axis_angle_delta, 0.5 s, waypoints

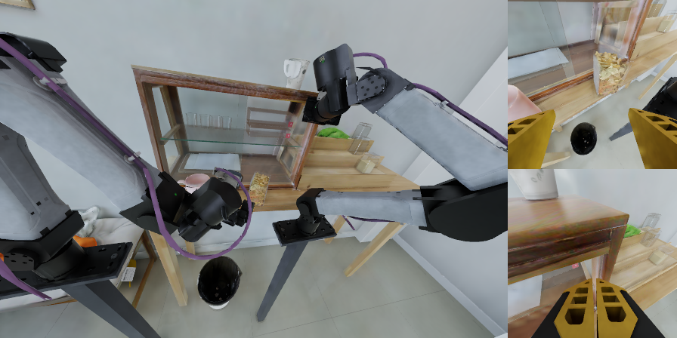R 193 -349 340, 85 -42 -31, -45 -90 0, 0. L 79 -69 98, 75 -56 -36, -59 -80 0, 92. Camera -246 -9 409, 81 -28 -52, -24 -96 13

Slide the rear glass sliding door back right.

right position: -1.2 -0.1 -0.1; rotation: 0.89 -0.44 0.11 0.9
left position: 0.0 0.0 0.0; rotation: 0.13 0.84 0.53 0.1; gripper: 9.3
